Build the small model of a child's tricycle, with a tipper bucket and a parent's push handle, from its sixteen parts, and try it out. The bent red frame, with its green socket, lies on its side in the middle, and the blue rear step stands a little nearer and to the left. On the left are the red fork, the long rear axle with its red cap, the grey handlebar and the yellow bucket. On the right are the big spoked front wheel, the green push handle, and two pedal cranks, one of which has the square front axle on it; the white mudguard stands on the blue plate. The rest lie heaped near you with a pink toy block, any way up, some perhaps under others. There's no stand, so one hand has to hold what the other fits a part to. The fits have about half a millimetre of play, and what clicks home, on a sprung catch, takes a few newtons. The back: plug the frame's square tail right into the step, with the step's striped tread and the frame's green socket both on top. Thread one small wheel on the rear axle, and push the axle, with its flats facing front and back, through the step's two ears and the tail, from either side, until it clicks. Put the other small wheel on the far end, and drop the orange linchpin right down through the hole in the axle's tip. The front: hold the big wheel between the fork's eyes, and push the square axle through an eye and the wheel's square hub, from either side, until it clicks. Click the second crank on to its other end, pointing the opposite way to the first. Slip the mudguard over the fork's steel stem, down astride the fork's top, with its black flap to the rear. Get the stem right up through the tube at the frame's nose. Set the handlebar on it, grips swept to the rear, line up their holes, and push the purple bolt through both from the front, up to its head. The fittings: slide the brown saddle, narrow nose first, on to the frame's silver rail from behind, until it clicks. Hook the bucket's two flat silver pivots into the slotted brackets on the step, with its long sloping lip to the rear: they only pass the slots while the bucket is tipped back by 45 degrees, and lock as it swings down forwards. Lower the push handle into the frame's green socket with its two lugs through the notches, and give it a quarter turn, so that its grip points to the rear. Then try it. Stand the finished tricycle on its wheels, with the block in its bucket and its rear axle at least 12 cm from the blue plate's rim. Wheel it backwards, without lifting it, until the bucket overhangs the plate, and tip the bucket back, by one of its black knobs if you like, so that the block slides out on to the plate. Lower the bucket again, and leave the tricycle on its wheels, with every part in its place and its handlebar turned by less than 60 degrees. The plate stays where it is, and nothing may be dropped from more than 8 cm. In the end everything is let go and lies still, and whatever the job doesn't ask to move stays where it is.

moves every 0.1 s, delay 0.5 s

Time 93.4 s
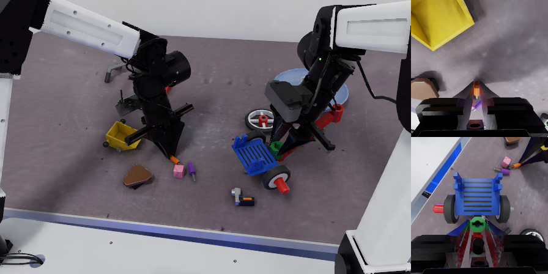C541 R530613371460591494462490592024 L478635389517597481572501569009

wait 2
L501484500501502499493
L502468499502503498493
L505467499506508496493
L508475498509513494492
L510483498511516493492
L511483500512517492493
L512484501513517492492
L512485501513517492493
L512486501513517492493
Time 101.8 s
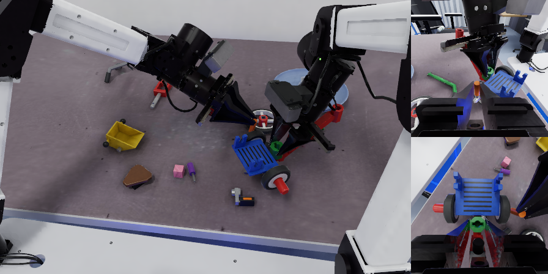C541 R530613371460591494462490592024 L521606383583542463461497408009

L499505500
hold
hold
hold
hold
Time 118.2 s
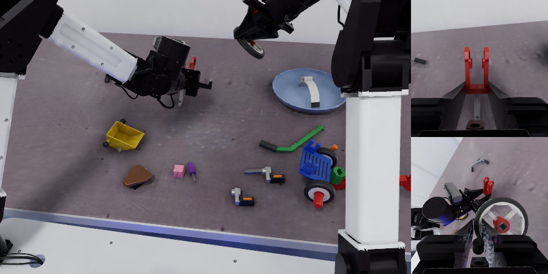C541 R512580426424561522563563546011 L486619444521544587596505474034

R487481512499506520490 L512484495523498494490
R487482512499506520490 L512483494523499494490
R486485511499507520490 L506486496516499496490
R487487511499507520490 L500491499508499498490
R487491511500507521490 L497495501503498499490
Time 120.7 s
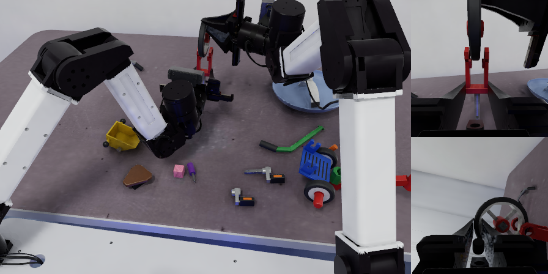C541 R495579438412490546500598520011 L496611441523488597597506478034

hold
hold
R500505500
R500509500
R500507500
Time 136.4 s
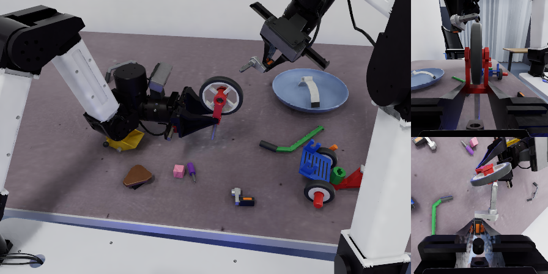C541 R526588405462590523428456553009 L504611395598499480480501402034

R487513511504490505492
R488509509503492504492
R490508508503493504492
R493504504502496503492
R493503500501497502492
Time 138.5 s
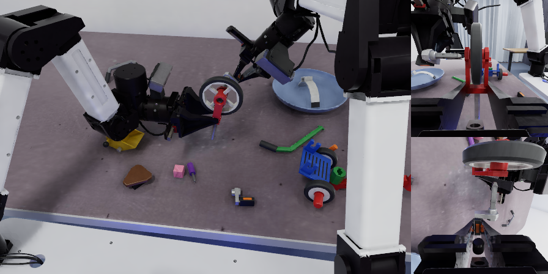C541 R513603416441580515421440513009 L504611395598499480480501402034

R499501492498501502492
R498500492
R498500494
R499500494
R498500493
R498500491
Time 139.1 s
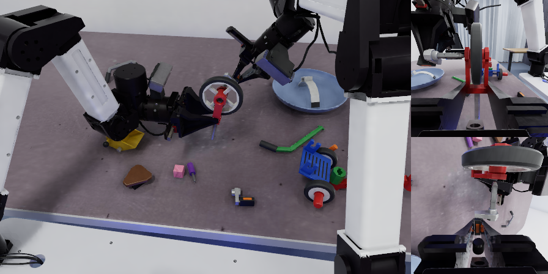C541 R513603414440579513422439514009 L504611395598499480480501402034

R498500490
R498500489
R498501489
R498501488 L500500502
R498501488 L500500503
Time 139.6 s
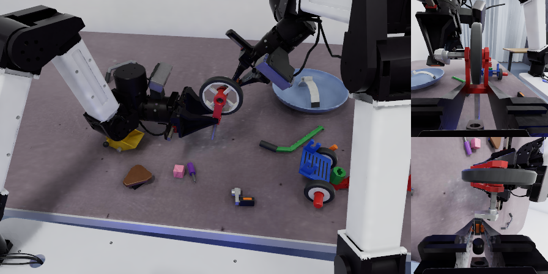C541 R511603410439578514423438514009 L504611395598499480480501402034

R499501492
R498501492
R498501492
R498501491
R499501492
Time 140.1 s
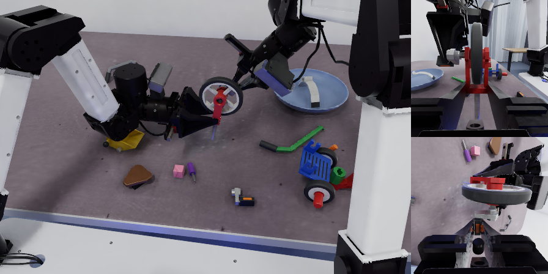C541 R511603406439578514423438514009 L504611395598499479479501402034

R499501494
R500501496
R499501496
R499501496
R499501496
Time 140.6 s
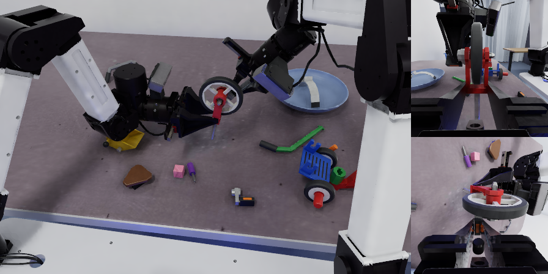C541 R510603404439578515423438514009 L504611395598499480480502402034

R499501496
R499501496
R499501496
R499500497
R499501497 L501500502
R499501497 L501500502
R499500498 L500500502
R499500498 L500500502
R499500498 L500500502
R499500498 L500500502
L500500502
L500500502
L500500502
L500500502
R499500499499500500514 L500500502
R499500499499500500505 L500500502
hold
R499499502
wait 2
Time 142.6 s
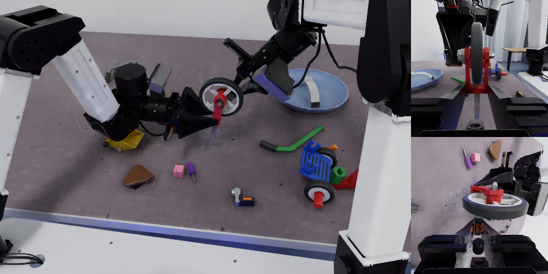C541 R510603402440579514423438515011 L505611395598499480480502402034

hold
hold
hold
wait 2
R509488498500501500520 L498498496494498504490
R519477494499501500520 L496497491488495509490
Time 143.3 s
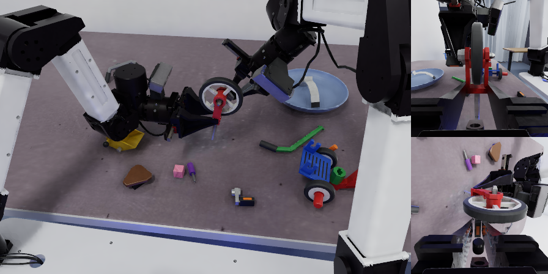C541 R510603402440579514422439515014 L504611395598499480480502402035

R516481494500501500511 L497498492490497507490
R511497489495507499500 L497502488489498508490
R511510485491513497500 L495503481486499509490
R511514482488518497500 L495503482484497511490
R511517482487519496500 L494504488483494512490
R510519480486519496500 L493506493483491513490
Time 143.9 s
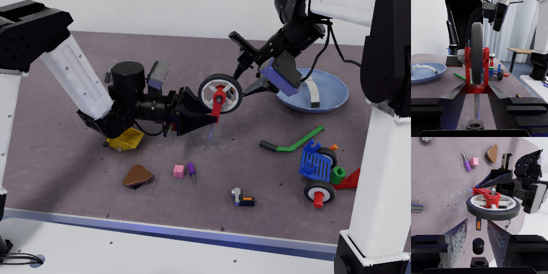C541 R513597400438578512424437518033 L503610395599505488489489401035

R509520477486518496500 L493507496483489513490
R507519475485518497500 L493509499484488512490
R504518474484517498500 L493511501485487513490
R500515474485516501500 L493512501485487513490
R506514483489519499500 L495509482483497509490
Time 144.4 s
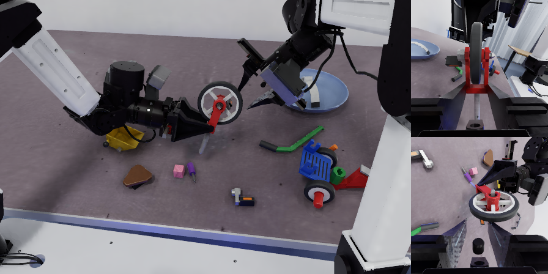C541 R516603391442580514433443547033 L500612385597521487495463407034

R510515489491520496500 L497509473482501507490
R510516490491520496500 L498509472482502507490
R511517490491520495500 L498511472482501507490
R512516490491520495500 L497512473482501507490
R512516491491520495500 L501504478489504502490
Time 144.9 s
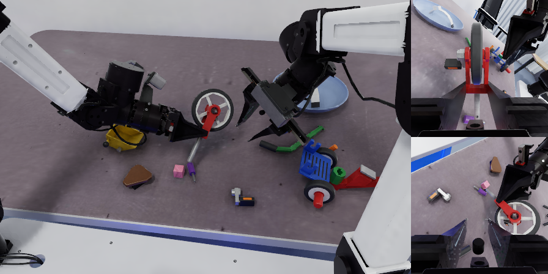C541 R516611377443582505446458574033 L496619388591540504528445421034

R511517490491520495500 L504497482495506498490
R510516492492519495500 L506491485498508495490
R510513495494517495500 L506490485499508494490
R509510499497514495500 L507490485499509494490
R509507504500509495500 L507490486499509494490
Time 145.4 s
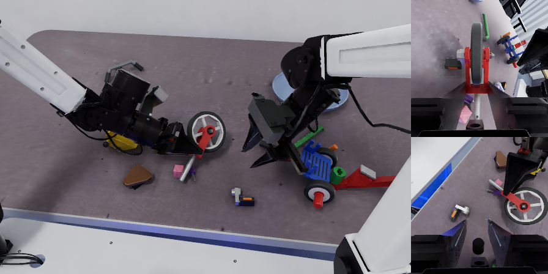C541 R518619365446584501472481594033 L492628382582557501546434441034

R509506505501507496500 L506491488499508494490
R509506505502507496500 L505492491499506496490
R508506504501507496500 L503495495500503497490
R508506505501507496500 L501498497
R508506505501507496500
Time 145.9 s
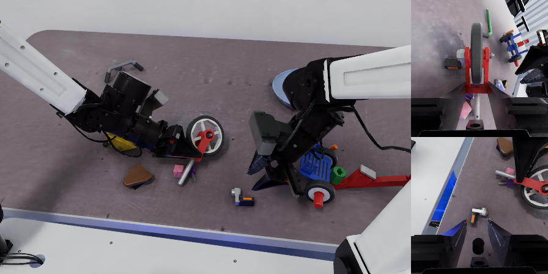C541 R518623359447585499489495599033 L493627380583555498543433440034

R508506505502507496500
R507504507503506496500
R507503509504504496500
R507502510505503496500
R507502511505502496500
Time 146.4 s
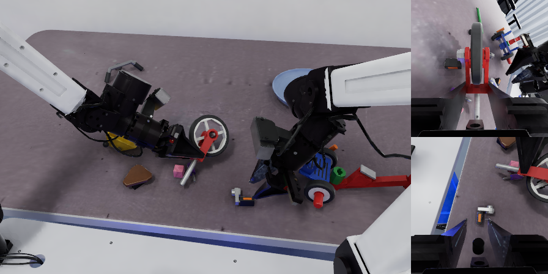C541 R519625356447585497497501600033 L494625379585552496539431439034

R506501511505502496500
R506501511505501496500
R507501512506501496500
R506501509505501497500
R503500506503501498500
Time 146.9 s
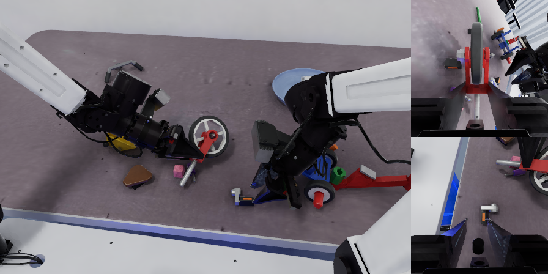C541 R519626354447585497501504600033 L494625378585552495539431439034

R502500503
hold
hold
hold
hold
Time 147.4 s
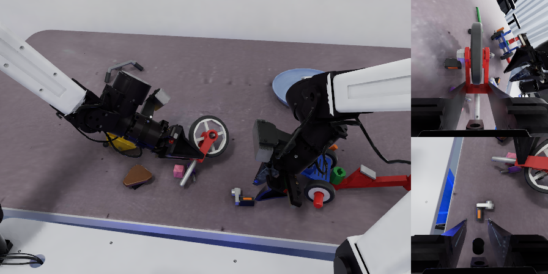C541 R521626357450586502502499600033 L494625378585552495539431439034

R496507501
R493512501
R492515500
R494511500
R495509500
R495508499
R495508498
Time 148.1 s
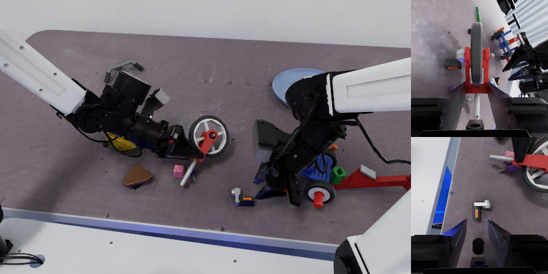C541 R520628358450587502502499600033 L494625378585552495539431439034

R496508499
R496508499
R496507499
R498505498
R499503498
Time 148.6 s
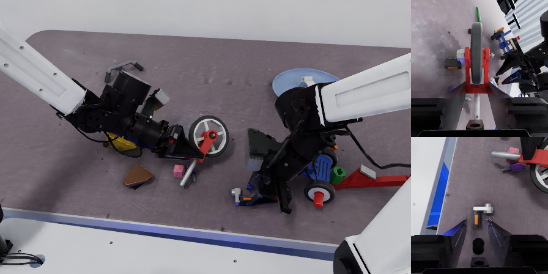C541 R517632358450587502502498600033 L494625378585552495539431439034

R500502498
R500501498
R500501498
R500501498
R500501498
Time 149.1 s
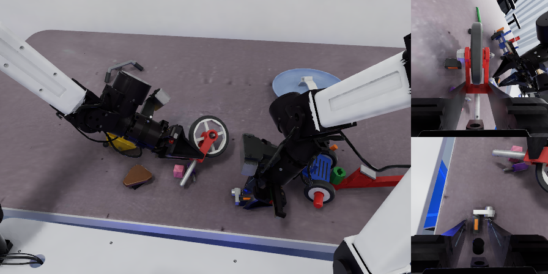C541 R516635358450587502502498600033 L494625378585552495539431439034

hold
hold
hold
R500500500500500500467
R500500500500500500467
R500500500500500500481
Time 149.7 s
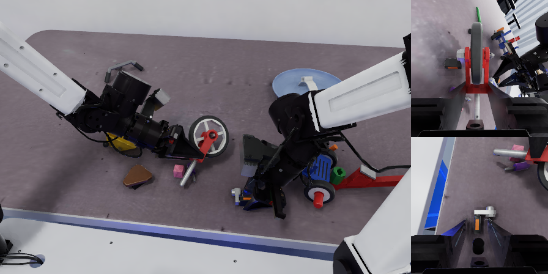C541 R516635358450587502502499600033 L494625378585552495539431439034

R500500500500500500492
R500500500500500500492
R500500500500500500492
hold
hold
hold
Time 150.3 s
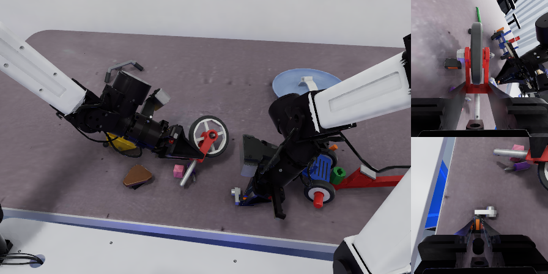C541 R516635358450587502502499600009 L494625378585552495539431439034

hold
R500485501498501500492
R499470501497502501492
R497472502491506502492
R496483502485510504492
R496490502481512504492
R495490504482512505492
R494490505483512505492
R495490504482513505492
R495489504482513505492
R494489505482513505492
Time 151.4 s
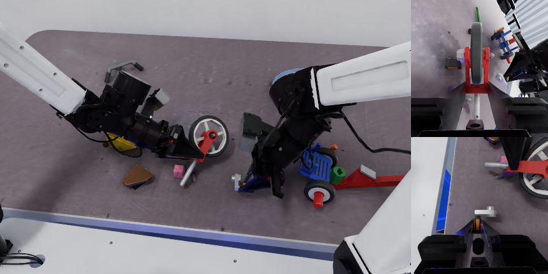C541 R515626359448585495513514598009 L494625378585552495539431439034

R494489505482513505492
R495489505482513505492
R495489505482512505492
R494489506482512505492
R494489505483513505492
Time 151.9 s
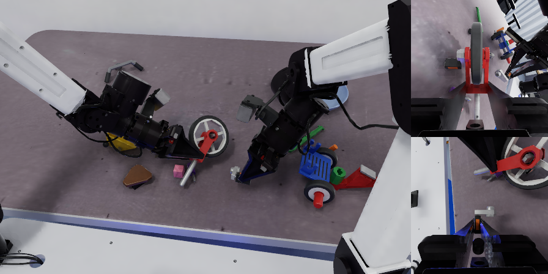C541 R513622362441579483530541586009 L494625378585552495539431439035

R495488506483513504492
R495488506482513504492
R495489506482513505492
R495489506482513505492
R495489507482513505492
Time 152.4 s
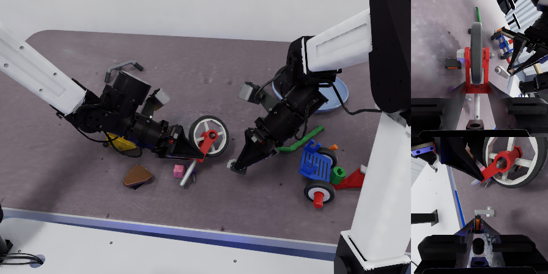C541 R511619365433570475543563564009 L494625378585552495539431439035

R495488507482513505492
R495489507482513505492
R495489507482513505492
R495489507482513504492
R496488508482513504492
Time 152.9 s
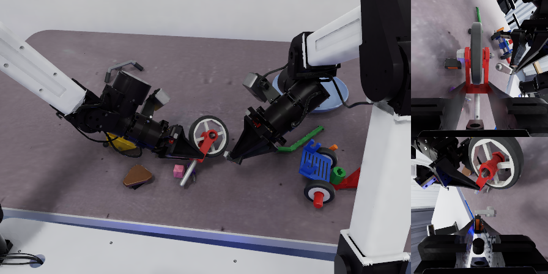C541 R509614369423558472550581531009 L494625378585552495539431439035

R496489508482512505492
R496489508482513505492
R495489508482513504492
R495489509483513504492
R496490509483513504492
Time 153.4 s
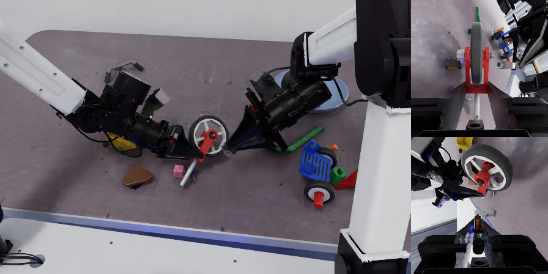C541 R507610372416548474549587501009 L494625378585552495539431439035

R497490509483513505492
R496490509482513505492
R496490509482513505492
R496489509483513504492
R497494509488509503492
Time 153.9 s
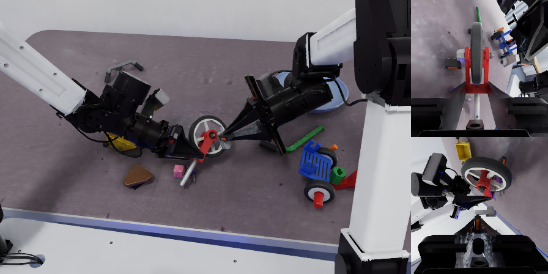C541 R505606375409537480541585468009 L494625378585552495539431439035

R497499509493505502492
R496502508495503502492
R496503507496503502492
R496502507497503502492
R497501505
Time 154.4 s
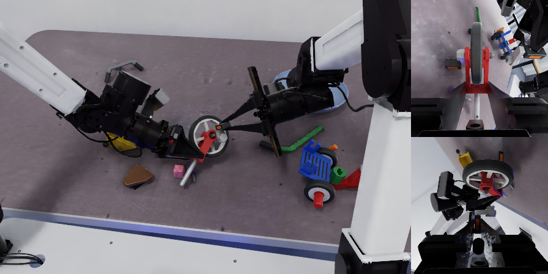C541 R504603379405528490528575441009 L494625378585552495539431439035

R499499503
R500498501
hold
hold
hold
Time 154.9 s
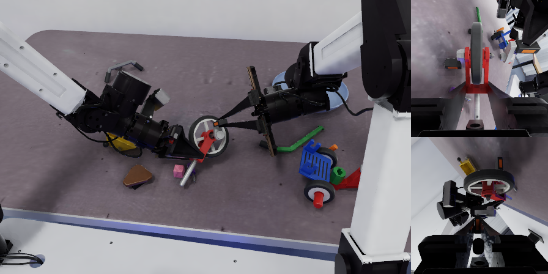C541 R502604382404527493525572435009 L494625378585552495539431439035

hold
hold
hold
hold
R499501502
R498502503
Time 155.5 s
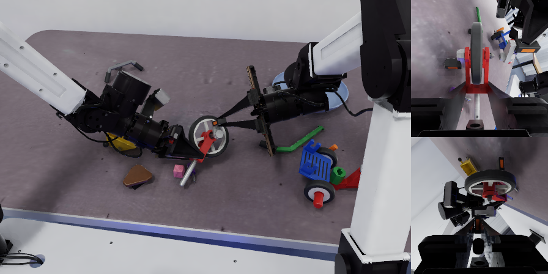C541 R502604382404526493524572434009 L494625378585552495539431439035

R498503504
R498503505
R499503504
R500503502
R501502502
R501501502
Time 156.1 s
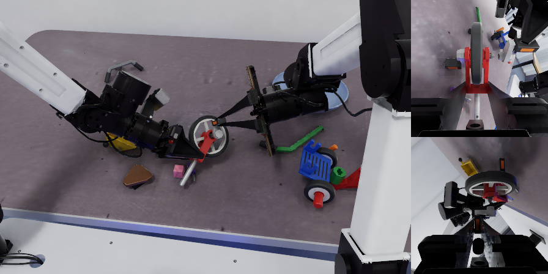C541 R502605382404526493524572435009 L494625378585552495539431439034

R500500502
R499499502
R498500501
R498500500
R499501499
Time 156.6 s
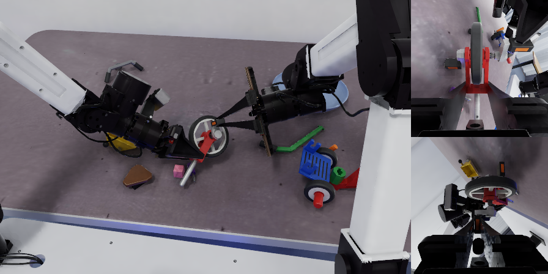C541 R502606383404526493524572435009 L494625378585552495539431439034

R499502499
R500502499
R501502500
hold
R500501500
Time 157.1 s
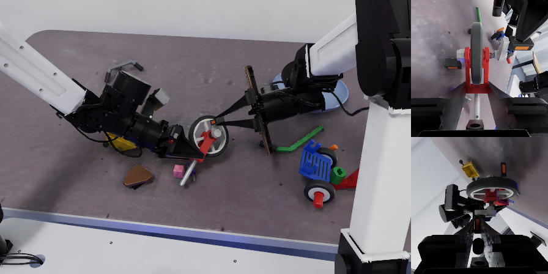C541 R501605384404526493524572435009 L494625378585552495539431439034

R499503502
R498504504
R498503504
R499501502
hold
hold
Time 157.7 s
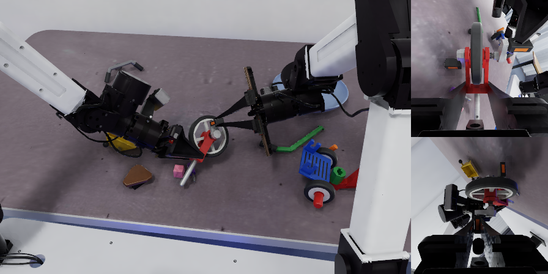C541 R501606384404526493524572435009 L494625378585552495539431439034

hold
R499503503500501498492
R498505505501501497492
R498505504501501497492
R499505503
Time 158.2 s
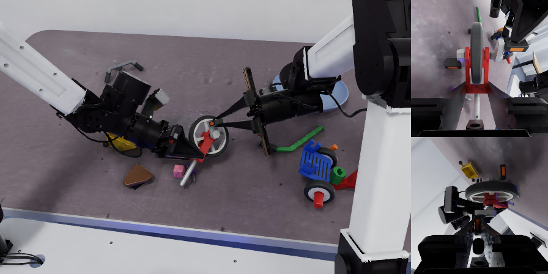C541 R501607384403525493524572435009 L494625378585552495539431439035

R498506504
R498507505
R498507505
R499505503
R499504502
R500503502 L501499499
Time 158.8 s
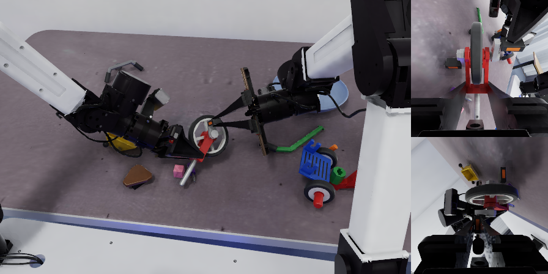C541 R500608386404527494524571434009 L494625379585552496540431439035

R500503502 L501499499
R500503502 L501499499
R500503502 L501499499
R500503502 L501499499
R500503502 L502498499
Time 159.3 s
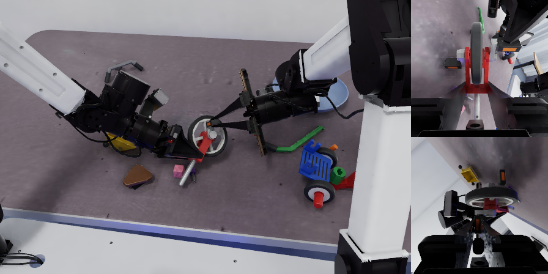C541 R499609387404527494524571434009 L493626379585553496540431439035

R500502501 L502498499
L501498499
L502498499
L502498498
L501498498
R500501500501500500516 L501498499
R500501500501500500516 L501498499
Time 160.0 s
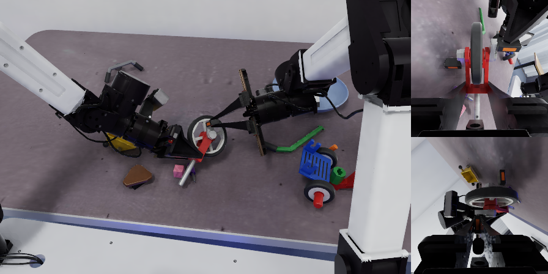C541 R499609387404527494524572434009 L493626379585553497541431440035

R500500500500500500511
R501501498 L500500502
R501502498 L500500502
L499500503
L499500503
L500500502
hold
L500500502
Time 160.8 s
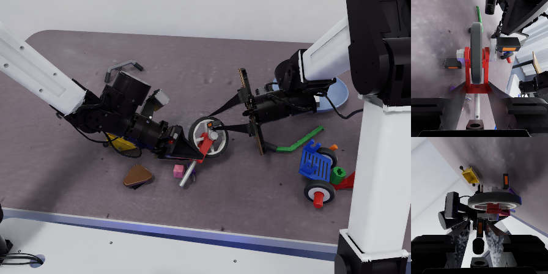C541 R499609387404527494524572436023 L494625378585552495539431439035

L499500502
hold
R514496501500500500523 L492495506493497501490
R529492503500501500523 L485490511485495502490
R534489507495507500513 L481486515480492503490
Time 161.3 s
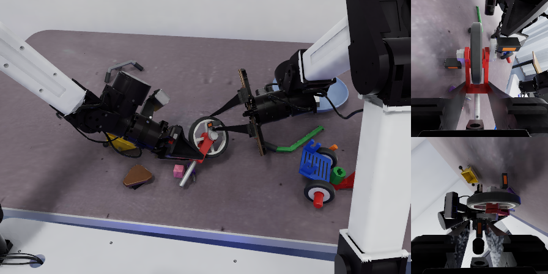C541 R499609387404527494524572435023 L494625378585552495539431439035

R528483510491513504500 L478492513477491506490
R521480516491517505500 L478500506474492508490
R519481518490518506500 L479500506474492508490
R518483519489519506500 L482499507474492507490
R518484519489519506500 L483500506474492507490
R519486520489518506500 L483502506474492507490
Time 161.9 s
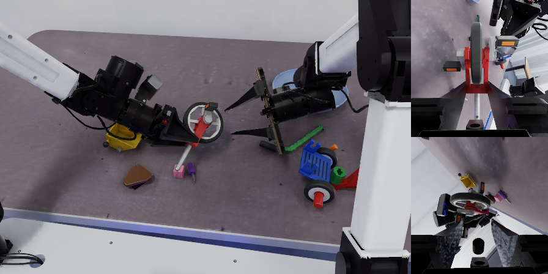C541 R511608390405531503520568429046 L489618384586550490542420457035

R519488520490518506500 L484502506474492507490
R519490518490518505500 L485502506473492507490
R519490518490518505500 L487501505473492507490
R519491518490518505500 L488501504473492507490
R519492517490517505500 L489501504473492507490
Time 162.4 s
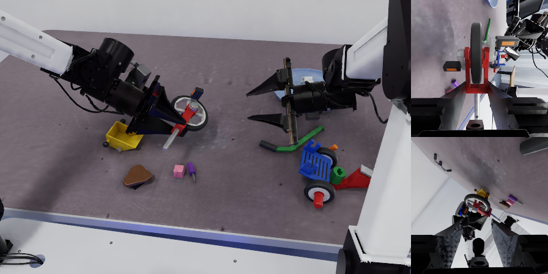C541 R520605398408531525496556418046 L484613390585549484547413486035

R519493517490517505500 L489502505472492507490
R519495516490517505500 L490502505472492507490
R519496516490517505500 L491502504472492507490
R519496516491517504500 L492501503472493506490
R519497516491518504500 L493502504472493506490
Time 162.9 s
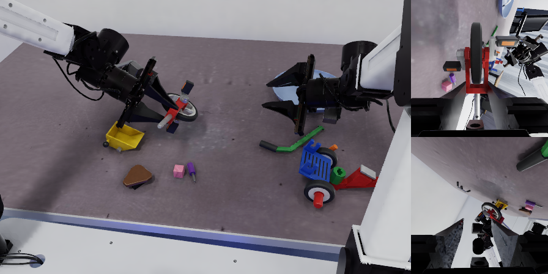C541 R530604407419535547469543415046 L480610396585547477551416519035

R519497517491518504500 L494502504472492506490
R520497518491517505500 L495502503471492507490
R520498517491517505500 L496502504471492506490
R519501516491518505500 L497503504471492506490
R518502516491518504500 L498504504471492507490
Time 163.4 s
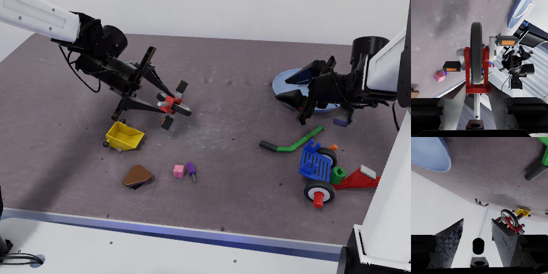C541 R540607414436543563443528423046 L479608402586542471551430549035

R518503517490517505500 L499504504470493507490
R518504517490517505500 L500505504470492506490
R517507516490517505500 L502506503470492506490
R517508515491518505500 L504506505470492506490
R515508514491516505500 L505507505472493506490
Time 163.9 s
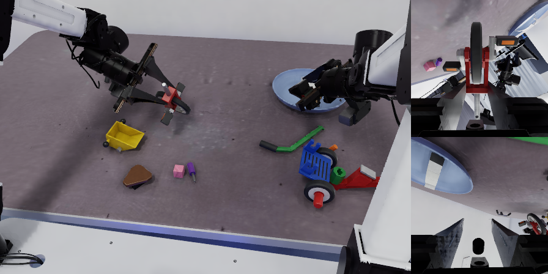C541 R551610422456553573421516441046 L479607408588536469546451574035

R513507513493514505500 L505507503474494506490
R509506511494511504500 L504507500477495506490
R503502506497506504500 L501506498483497505490
R501500505498505504500 L499506496488498504490
R501501506498504504500 L497506494490499504490
